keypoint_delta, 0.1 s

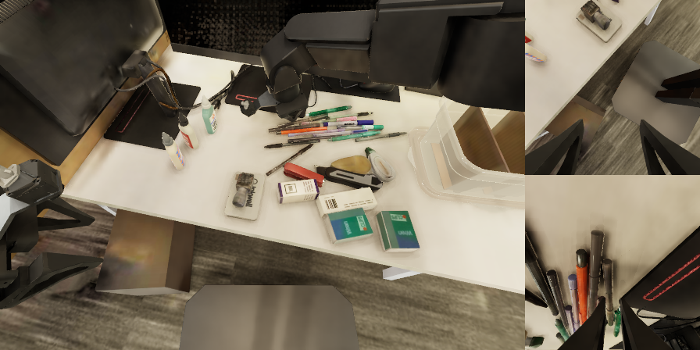R 75 432 423, 26 95 17, -27 -9 96, 14. L -217 291 73, 43 87 24, 49 0 -87, 56. Base. Camera 461, 0 87 50, 100 0 0

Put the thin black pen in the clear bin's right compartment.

R500502499500499505502500496 L500500500502500496498500504
